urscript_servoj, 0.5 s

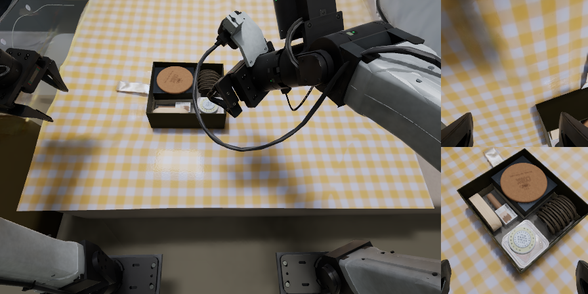R joints 21 84 69 -33 -24 -19, 345 -22 199, 41 60 -69, 78 -62 -7, 97. L joints 22 103 98 -85 10 -52, 317 326 175, 8 -16 -98, 96 -26 12, 66. Camera 48 0 551, 41 -1 -91, -2 -100 0
servoj([0.3693, 1.4730, 1.2003, -0.5749, -0.4253, -0.3376]) # right
rq_move(3) # right
servoj([0.3793, 1.7908, 1.7166, -1.4842, 0.1769, -0.9138]) # left
rq_move(84) # left

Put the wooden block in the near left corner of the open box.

halt
